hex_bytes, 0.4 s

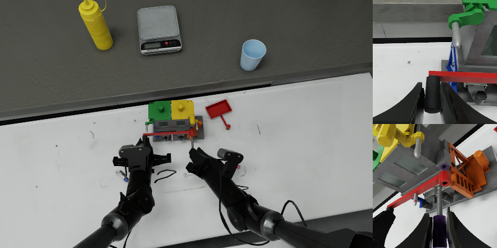R 27 687 193, -49 41 77, 70 71 7, 12. L -127 698 228, -5 50 86, 100 0 6, 14. Camera 794, 0 92 38, 100 0 0

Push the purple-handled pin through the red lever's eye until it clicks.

7FD806809800800800FFF800800800800800800FFF
